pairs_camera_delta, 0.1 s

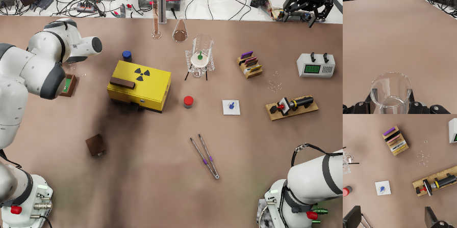R 452 -328 986, -12 51 85, 98 18 2, 88. L -603 -303 1413, -80 0 60, 32 -85 43, 45. Camera 1184, 2 -44 -90

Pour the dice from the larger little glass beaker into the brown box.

R: position x=+0 y=+0 z=+0 | L: position x=-2 y=-11 z=+6 rotation rx=+0.8 ry=-1.6 rz=+1.9 grip=-41
